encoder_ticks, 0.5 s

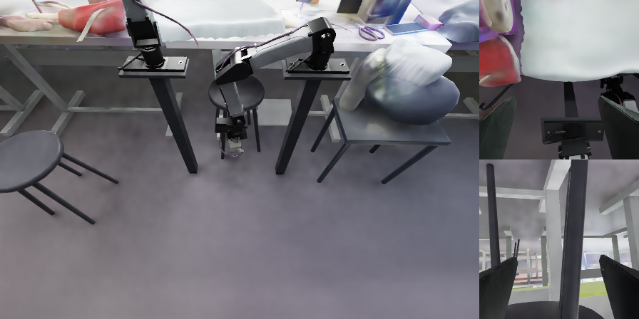R joints 94 200 97 22 31 -103, 95 40 314, 51 17 -84, -27 96 4, 86. L joints 10 85 109 -86 5 11, 276 322 1042, 48 0 -88, -3 -100 -1, 87. Camera -660 -14 1171, 54 0 -84, 1 -100 1
3122,4321,3150,2300,2404,874,86,2164,3014,3293,1067,2102,2169,87

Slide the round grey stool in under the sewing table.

3173,4129,2962,2293,2419,969,87,2164,3014,3293,1067,2102,2169,87
